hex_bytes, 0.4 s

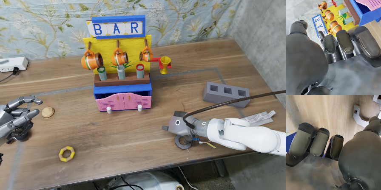R 148 737 325, 20 92 33, 78 5 -62, 87, tips -67 -111 235, -68 -219 235, -22 -139 139, -2 -145 133, 13 -153 127. L -292 438 266, 96 -7 26, -22 35 91, 31, tips -53 150 218, -53 192 218, -21 150 135, -3 156 125, 14 163 110. Camera 793, 0 82 58, 100 0 0

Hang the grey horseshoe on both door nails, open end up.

83B8D68197846C68A70CD80080080080080080080080080080080080080080080072373E7688E3788858A65800800800800800800800800800800800800800800800
